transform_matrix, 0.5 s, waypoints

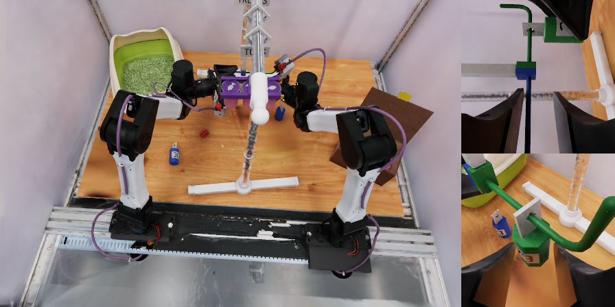R 476 -45 156, 67 74 -11, 74 -67 -3, 43. L 474 49 203, 36 -93 -7, -5 5 -100, 36. Camera -193 27 921, 46 2 -89, 6 -100 1
right matrix: 0.091 0.741 0.665 0.476 0.060 -0.671 0.739 -0.045 0.994 -0.027 -0.106 0.156; gripper: 0.043
left matrix: -0.933 -0.050 0.356 0.474 -0.358 0.051 -0.932 0.049 0.028 -0.997 -0.065 0.203; gripper: 0.036

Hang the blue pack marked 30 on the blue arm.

right matrix: 0.078 0.743 0.665 0.474 0.062 -0.669 0.740 -0.046 0.995 -0.016 -0.098 0.156
left matrix: -0.933 0.002 0.359 0.475 -0.358 0.040 -0.933 0.049 -0.016 -0.999 -0.037 0.214
